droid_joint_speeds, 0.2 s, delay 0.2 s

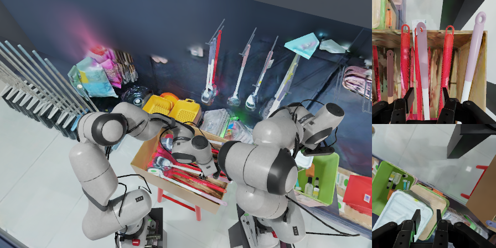R joints -87 -37 53 -158 34 126 116, 278 -522 935, -4 -1 -100, 0 100 -1, 30. L joints 24 40 -66 -146 67 150 19, 242 -69 784, -6 -15 -99, -89 45 -1, 51. Camera -154 39 1988, 51 0 -86, -5 -100 -2

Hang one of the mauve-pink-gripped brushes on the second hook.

[0.00, 0.00, 0.00, 0.00, 0.00, 0.00, 0.00, 0.66, -0.26, 0.03, 0.17, 0.12, 0.16, 0.05, -0.26, 0.51]
